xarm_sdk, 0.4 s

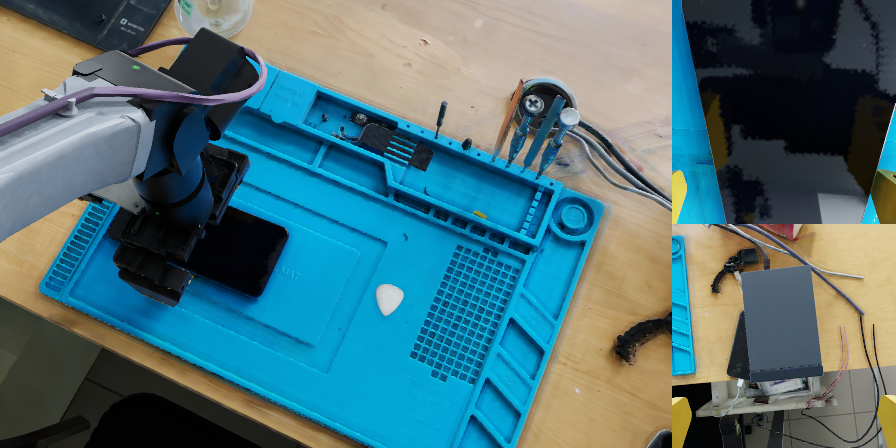R 274 -296 311, 47 1 -88, 1 -100 -1, 93. L 321 258 18, -5 0 -100, 99 13 -5, 91. Camera 161 -13 783, 29 20 -94, 51 -86 -2
right.set_servo_cartesian([274.1, -295.8, 311.1, -179.2, -28.4, -0.1])
right.set_gripper_position(850)
left.set_servo_cartesian([320.8, 257.7, 18.2, -177.4, -0.5, 97.7])
left.set_gripper_position(834)

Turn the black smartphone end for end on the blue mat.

left.set_servo_cartesian([331.8, 256.0, 60.3, -179.7, 0.3, 93.9])
left.set_gripper_position(850)
